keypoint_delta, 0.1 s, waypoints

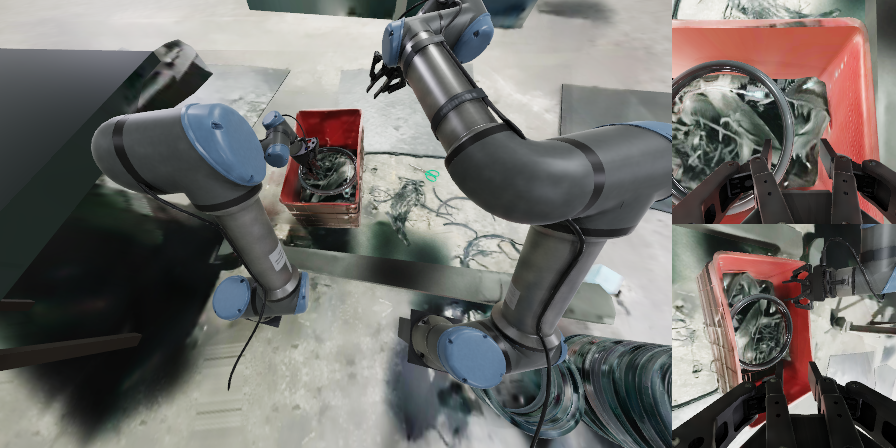R 88 438 672, -60 80 6, -78 -60 15, 28. L -157 743 583, 35 94 -3, -8 0 -100, 52. Camera 1125, -8 92 39, 100 9 0

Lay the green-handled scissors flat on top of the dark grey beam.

R499500499504503500497498501 L500480501500501498500499506
